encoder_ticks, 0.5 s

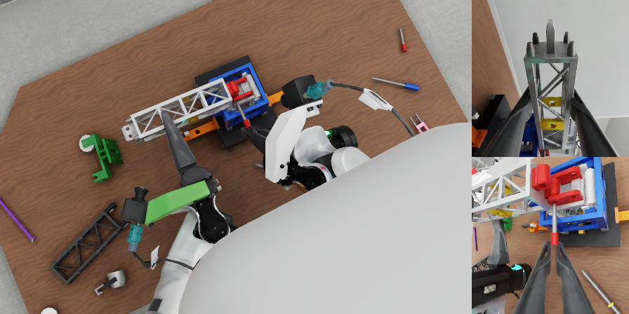R joints -7 -2 20 -15 29 -28 45, 284 -45 115, 70 33 -63, -4 -86 -50, 6. L joints -29 8 -56 23 -109 -16 -48, 333 52 125, 100 -4 1, -1 -6 100, 32. Camera 151 45 817, 15 -8 -99, -45 -89 0
1969,2029,2276,1872,2376,1733,2560,6,1721,2144,1405,2312,811,1863,1506,32

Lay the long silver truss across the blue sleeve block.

1945,2013,2288,1887,2400,1718,2551,4,1721,2144,1406,2312,810,1863,1505,30
